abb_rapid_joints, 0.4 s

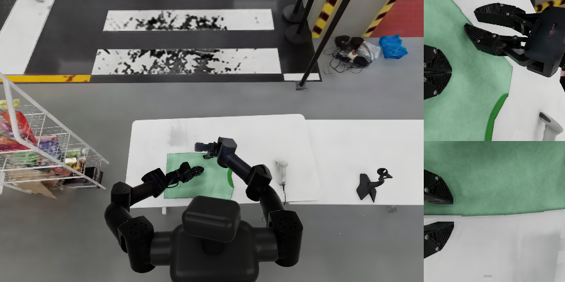R joints -51 0 66 -41 8 24 40, 542 37 25, 22 37 -90, 98 -6 21, 25. L joints -48 41 -100 -71 52 -14 -12, 430 63 27, 36 -74 -58, -90 -44 1, 0. Camera 7 -4 1405, 41 0 -91, -4 -100 -1
T_ROB_R: MoveAbsJ [-50.7,-0.4,66.3,-40.6,8.3,23.6,40.4], vmax, fine, tool0;
T_ROB_R: g_MoveTo 24.9;
T_ROB_L: MoveAbsJ [-48.1,41.0,-100.5,-70.6,51.6,-13.7,-11.7], vmax, fine, tool0;
T_ROB_L: g_MoveTo 0.0;

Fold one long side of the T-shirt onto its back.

T_ROB_R: MoveAbsJ [-52.3,-0.5,70.5,-39.0,3.2,23.3,38.6], vmax, fine, tool0;
T_ROB_R: g_MoveTo 23.5;
T_ROB_L: MoveAbsJ [-47.7,40.6,-100.5,-69.8,51.6,-14.0,-11.8], vmax, fine, tool0;
